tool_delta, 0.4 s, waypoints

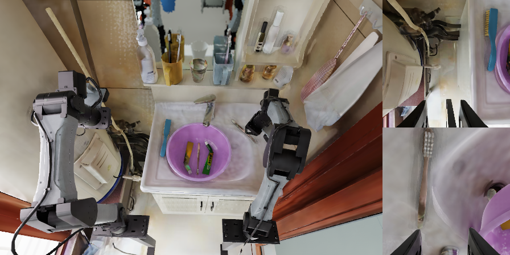R 273 784 536, -20 95 23, -63 6 -77, 40. L -304 555 414, 2 89 46, 100 0 -4, 29. Camera 873, -1 82 57, 100 1 0

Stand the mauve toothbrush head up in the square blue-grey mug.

R505502513497500503501 L500500500500500500501
